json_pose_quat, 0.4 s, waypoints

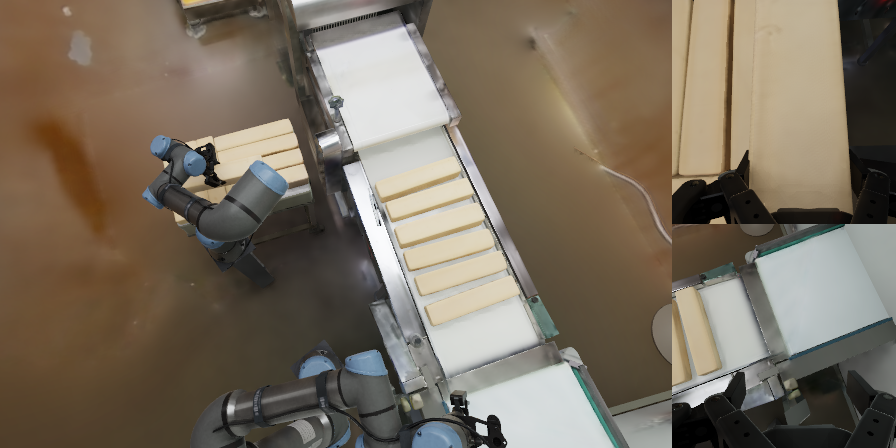R 235 -596 504, 34 -32 -88, -65 -76 2, 88. L 150 536 92, 38 -18 -91, -40 -92 1, 77. Camera 107 -262 1493, 19 24 -95, 78 -62 0
{"right": {"position": [0.235, -0.596, 0.504], "rotation": [0.093, 0.911, -0.334, 0.222], "gripper": 0.088}, "left": {"position": [0.150, 0.536, 0.092], "rotation": [0.051, 0.956, -0.199, 0.208], "gripper": 0.077}}

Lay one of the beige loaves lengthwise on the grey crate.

{"left": {"position": [0.077, 0.543, 0.029], "rotation": [0.052, 0.960, -0.175, 0.211]}}
